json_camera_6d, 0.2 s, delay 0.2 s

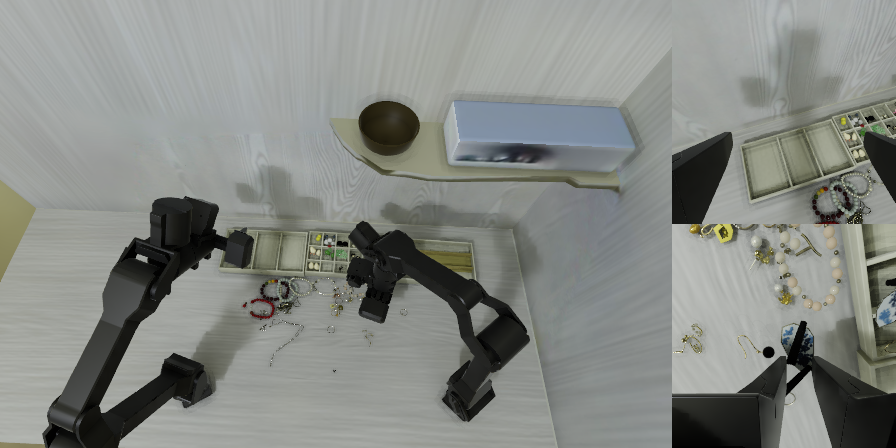R 111 173 966, 0 51 86, 35 -81 48, 14. L -229 2 785, 24 -35 91, 94 31 -14, 86. Camera 986, 2 -49 -87
{"right": {"position": [0.111, 0.173, 0.966], "rotation": [-0.936, -0.301, 0.181, 0.352, -0.806, 0.476], "gripper": 0.014}, "left": {"position": [-0.229, 0.002, 0.785], "rotation": [0.233, -0.886, -0.402, 0.942, 0.309, -0.135], "gripper": 0.086}}

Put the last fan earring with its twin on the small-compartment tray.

{"right": {"position": [0.110, 0.145, 0.978], "rotation": [-0.906, -0.364, 0.214, 0.422, -0.781, 0.459], "gripper": 0.008}, "left": {"position": [-0.229, 0.002, 0.785], "rotation": [0.233, -0.886, -0.401, 0.941, 0.309, -0.137], "gripper": 0.086}}
